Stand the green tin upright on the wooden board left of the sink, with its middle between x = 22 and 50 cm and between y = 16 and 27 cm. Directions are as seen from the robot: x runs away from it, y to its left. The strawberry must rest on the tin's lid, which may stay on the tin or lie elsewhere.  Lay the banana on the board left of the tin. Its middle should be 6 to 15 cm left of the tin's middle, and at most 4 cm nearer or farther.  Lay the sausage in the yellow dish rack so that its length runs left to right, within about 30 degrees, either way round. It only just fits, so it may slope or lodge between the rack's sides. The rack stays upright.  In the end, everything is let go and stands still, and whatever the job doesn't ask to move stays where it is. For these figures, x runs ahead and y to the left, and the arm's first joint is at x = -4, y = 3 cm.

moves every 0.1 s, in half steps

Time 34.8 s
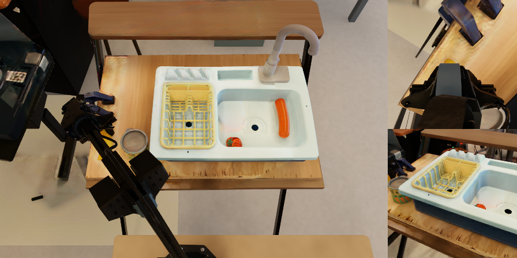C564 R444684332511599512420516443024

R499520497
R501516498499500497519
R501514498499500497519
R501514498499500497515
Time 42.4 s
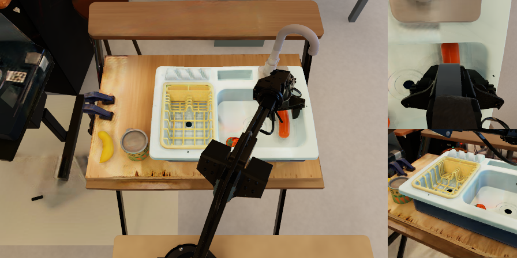C564 R558678343530596502404530502041

R503516499
R502512496
R499506497
R499506497
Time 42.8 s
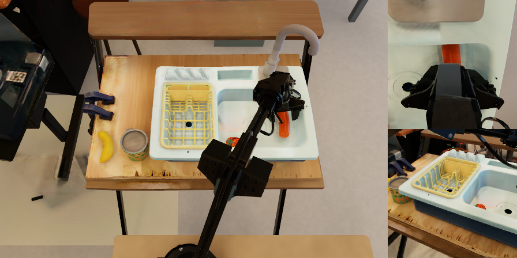C564 R559680343529596502404529502041

R501504498497500501460
R501502498497500501460
R501502498499500502473
R500504500499500502480
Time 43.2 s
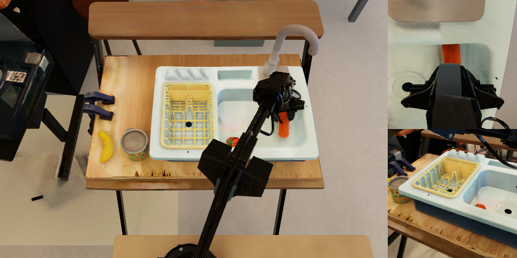C564 R559680343530596502404530502021

R500502500499500502480
R500502500497500501480
R499476497502502501490
R497452496
R497416494
R498392495
R499414502508500497490
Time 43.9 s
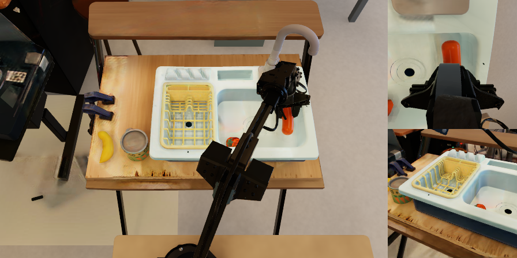C564 R559669341528596498404528502021

R500458504508500497490
R497484501
R497488501
R497490501
R498488499
R497492501
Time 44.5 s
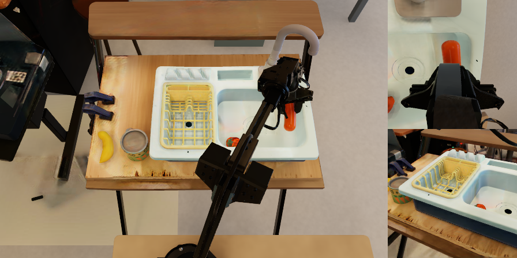C564 R559667342529596500404529503021

R497492501
R499494502
hold
hold
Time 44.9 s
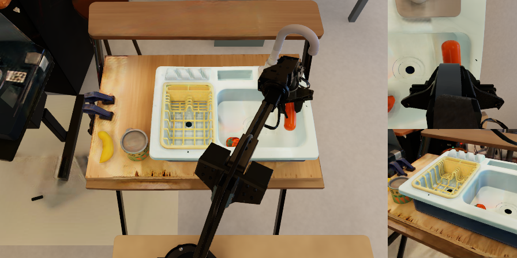C564 R559666342529596500404529503021

hold
R486502502501490503490
R471504503501482507490
R459498501503474511490
R450500496502468513490
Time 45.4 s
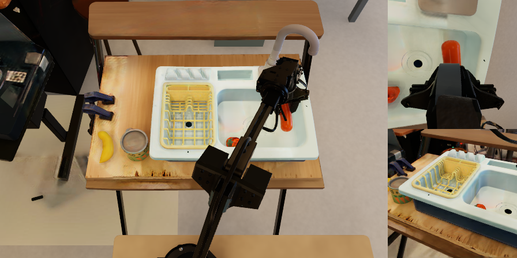C564 R554665341522598504403522490021

R451496495504466513490
R447492497504466513490
R447492497505466512490
R445494496504466513490
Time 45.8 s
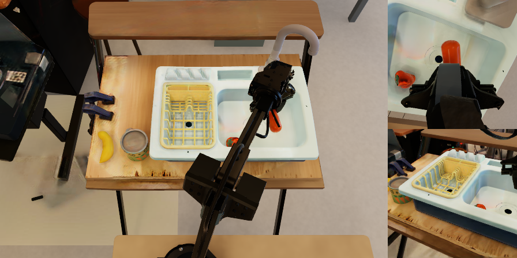C564 R545664339510599510407512466021

R445496494502466514490
R447498490501466516490
R447496490501466516490
R447496490502466514490
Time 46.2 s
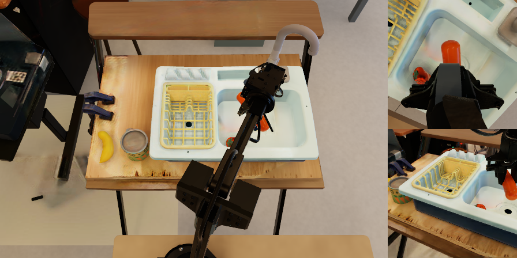C564 R535662339496599514417505444021

R444498491502466514490
R444496491501466516490
R444498491501464516490
R445498489502466514490
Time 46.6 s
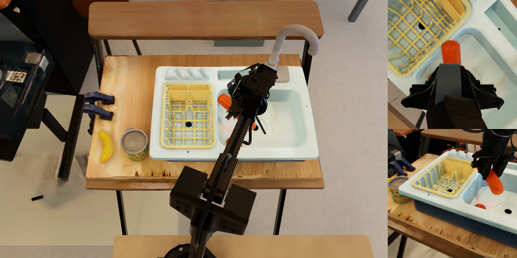C564 R525661337482597513434498425021

R445498489502466514490
R445498489501464516490
R447496490501466516490
R447498490501466516490
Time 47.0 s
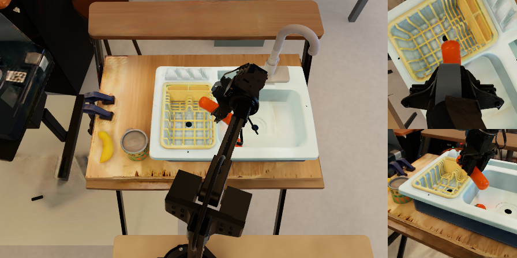C564 R515660336469595509455494411021

R445502489499466515490
R445502489499466515490
R446504492499464515490
R448508491499466515490
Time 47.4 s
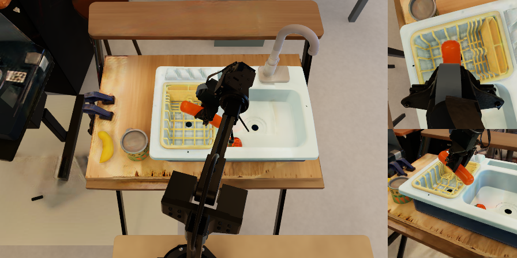C564 R504659335458591502480493402021

R465510493497480510490
R470512493496484507490
R470512493497480510490
R468512492497480510490
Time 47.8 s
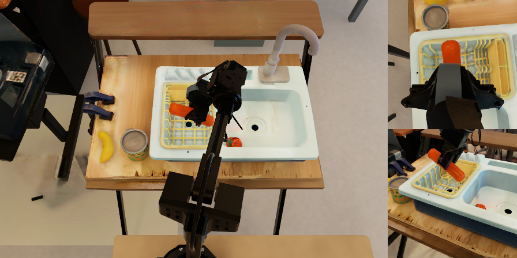C564 R499658334453588498493494400021

R474512493496484507490
R484520496495490504490
R492526498
R496528500497498501490
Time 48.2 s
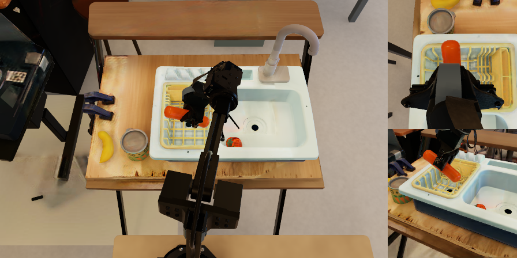C564 R497659333451587494500493400021

R496526500
R496524503499498502490
R496520503
R496516503
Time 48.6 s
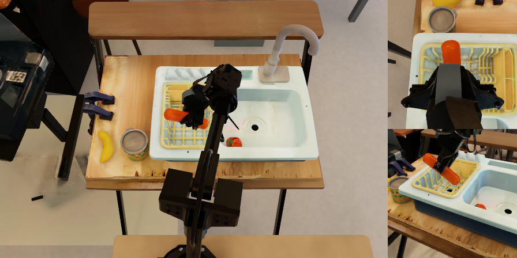C564 R496661333450587493502494400021

R497514501
R497512501
R497512501
R497512501
R497510501
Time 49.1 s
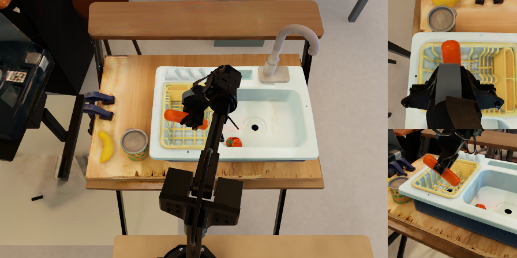C564 R496662333450586493502493400021

R497506501
hold
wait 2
R503506499500500496490
R504512497501500489490
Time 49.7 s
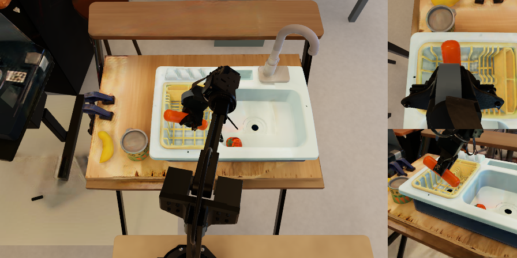C564 R496663333451587493502493400021

R506516497500498487490
R504508497500498491490
R501506498499500493490
R503510499500500491490
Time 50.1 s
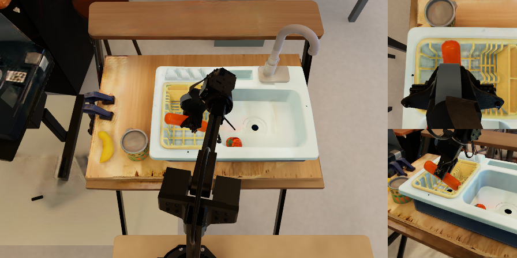C564 R496666333456590493502493400021

R504514497499500488490
R502514496498500490490
R501508498499500493490
R502508501500500491490
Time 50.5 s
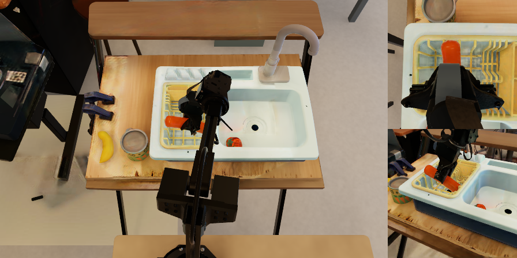C564 R497668333461592493502493400021

R504514500500500491490
R503516499500500491490
R503516499498500490490
R501510498497500492490
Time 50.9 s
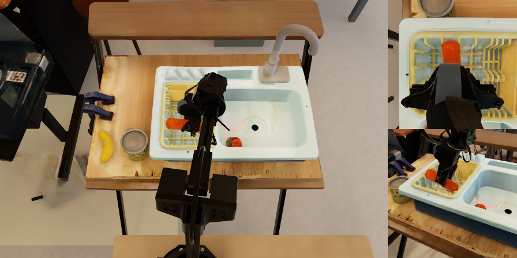C564 R497671333466594493501493400021

R501512498499500493490
R501514498499500493490
R499516497
R501518498498498495490
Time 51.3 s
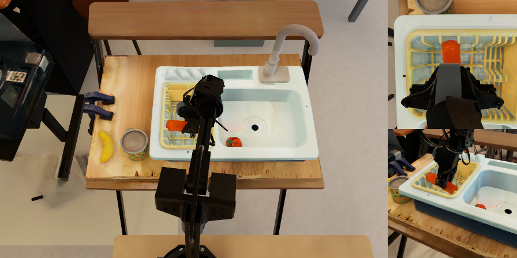C564 R497673333470595493500493400021

R501510498
R501504498
R501504498
R499502497
R501502498
R501502498498500499524
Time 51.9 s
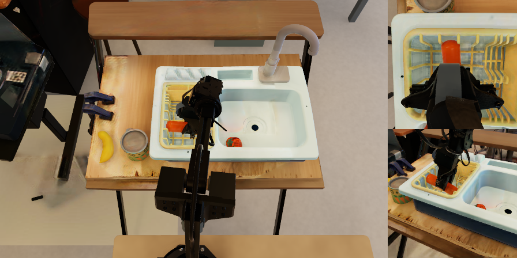C564 R497674333471595493501493400021

R501502498498500499524
R501502498498500499518
hold
hold
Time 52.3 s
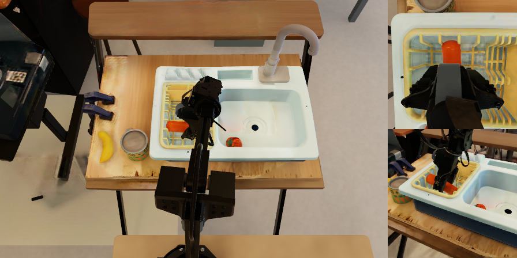C564 R497675333471595492501492400043

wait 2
R516458504502502501500
R531418510506502501500
R531428510503518499500
R529450506498534499500
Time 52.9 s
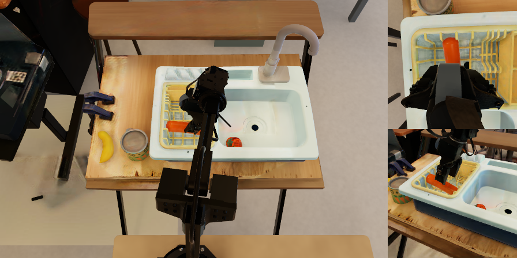C564 R499668333470595491497490401043

R523466499493536501500
R523468499493536501500
R526470498494536499500
R526470498494536499500
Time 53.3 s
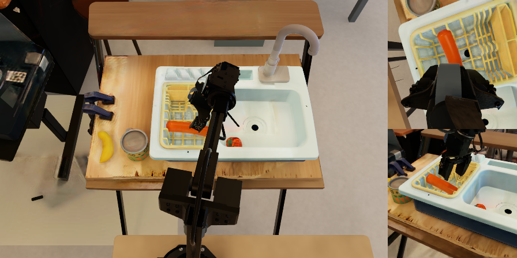C564 R504663332469595491468481407043

R525474495494536499500
R528476494494536499500
R528482490491536500500
R528492485488536501500
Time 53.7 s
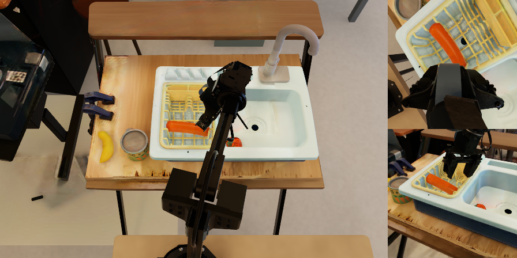C564 R509661331468594492445474421043

R529496488492538498500
R529496492495538497500
R529496492494538499500
R531496489494538499500
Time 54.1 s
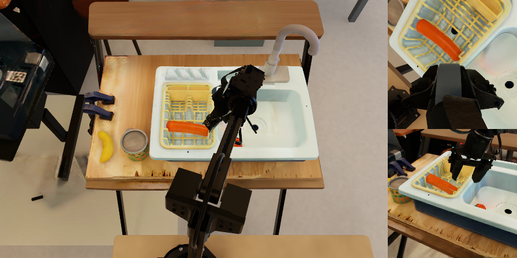C564 R514662329468594493425470441043

R531500489494536499500
R531502489491538500500
R530502491491538500500
R530506491491538500500
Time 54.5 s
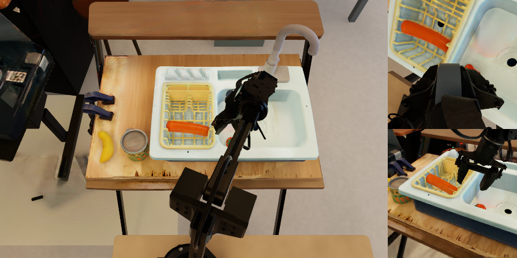C564 R520662327467594494412467465043

R532504490490538497500
R531504492490536497500
R531504492492536498500
R531504492493536496500
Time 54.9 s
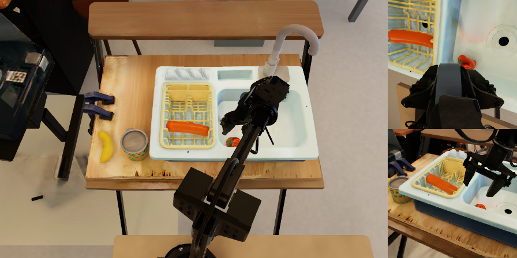C564 R525663325467594496406467491043

R530510491492536498500
R524512492492534498500
R516512495494524499500
R505512498498510499500
